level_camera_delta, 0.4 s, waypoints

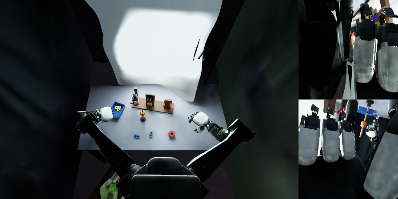R 320 1141 457, -66 73 -19, 49 22 -85, 54, tips 42 116 75, 45 36 81, 22 79 11, 36 77 -2, 48 77 -19. L -332 1174 524, -7 99 -9, 91 10 41, 15, tips 21 -92 79, 21 -50 80, 16 -73 18, 32 -72 8, 49 -71 -4. Camera 1248, 0 86 51, 100 0 0

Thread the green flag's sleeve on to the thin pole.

R500500500500500500506t500500500 L548460512523515498485i500500500
